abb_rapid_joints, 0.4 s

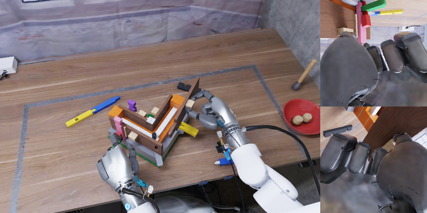R joints -85 -28 -14 -138 -15 -30 -16, 485 -108 206, 59 68 -42, -76 65 -1, 24, tips -31 -141 247, -30 -175 249, -8 -135 151, 11 -139 143, 32 -146 135. L joints 86 16 41 -127 68 54 28, 421 120 158, 77 -18 -61, 54 70 47, 26, tips -21 150 239, -20 183 240, 0 141 147, 18 144 139, 35 150 128. Camera 48 86 883, 55 -12 -83, -21 -98 0
T_ROB_R: MoveAbsJ [-85.0,-27.7,-13.7,-137.9,-15.1,-29.9,-16.3], vmax, fine, tool0;
T_ROB_R: g_MoveTo 24.3;
T_ROB_R: Set_thumb [-30.5,-140.7,246.7];
T_ROB_R: Set_index [-29.9,-175.5,249.2];
T_ROB_R: Set_middle [-8.2,-134.8,151.4];
T_ROB_R: Set_ring [11.0,-138.5,142.9];
T_ROB_R: Set_little [32.3,-146.0,135.2];
T_ROB_L: MoveAbsJ [86.0,16.2,41.4,-127.3,67.9,54.0,27.6], vmax, fine, tool0;
T_ROB_L: g_MoveTo 25.7;
T_ROB_L: Set_thumb [-21.2,149.7,239.4];
T_ROB_L: Set_index [-20.4,182.7,239.7];
T_ROB_L: Set_middle [0.2,141.2,146.5];
T_ROB_L: Set_ring [17.9,144.5,138.6];
T_ROB_L: Set_little [35.4,150.0,128.3];

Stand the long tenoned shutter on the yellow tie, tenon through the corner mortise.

T_ROB_R: MoveAbsJ [-85.0,-23.3,-17.4,-128.9,-15.3,-23.1,-22.7], vmax, fine, tool0;
T_ROB_R: g_MoveTo 0.0;
T_ROB_R: Set_thumb [-30.6,-140.6,246.7];
T_ROB_R: Set_middle [-8.3,-134.9,151.3];
T_ROB_L: g_MoveTo 24.5;
T_ROB_L: Set_index [-20.5,182.8,239.8];
T_ROB_L: Set_ring [17.9,144.5,138.5];
